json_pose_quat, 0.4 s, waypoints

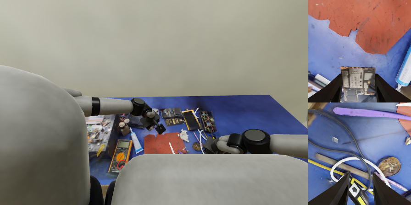R 239 -221 96, 2 -2 -100, 64 77 -1, 30. L 404 86 89, 1 -1 -100, -64 77 -1, 42. Base. Camera 65 61 659, 69 1 -72, 0 -100 -1
{"right": {"position": [0.239, -0.221, 0.096], "rotation": [0.011, 0.340, 0.940, -0.007], "gripper": 0.030}, "left": {"position": [0.404, 0.086, 0.089], "rotation": [0.002, -0.338, 0.941, -0.004], "gripper": 0.042}, "base": [0.000, 0.000, 0.000]}

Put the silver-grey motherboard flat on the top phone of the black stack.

{"right": {"position": [0.248, -0.206, 0.099], "rotation": [0.043, 0.212, 0.976, -0.002]}, "left": {"position": [0.440, 0.106, 0.094], "rotation": [0.004, -0.474, 0.881, -0.002], "gripper": 0.035}}
